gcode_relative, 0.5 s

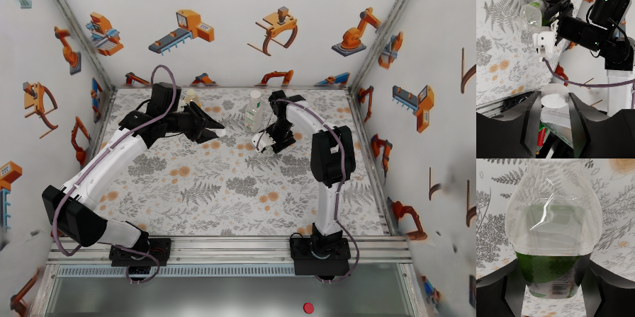R 402 -195 64, 0 14 -99, 81 59 8, 54. L 301 39 289, 45 -66 -60, 38 -46 80, 31. Camera -168 -19 944, 49 -1 -87, -1 -100 1

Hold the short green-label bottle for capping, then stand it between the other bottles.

T1 G91 G1 X-11.0 Y24.0 Z19.7 A15.3 B-9.0 C-8.2 S50.7
T2 G91 G1 X0.0 Y0.0 Z0.0 A0.0 B0.0 C0.0 S20.3
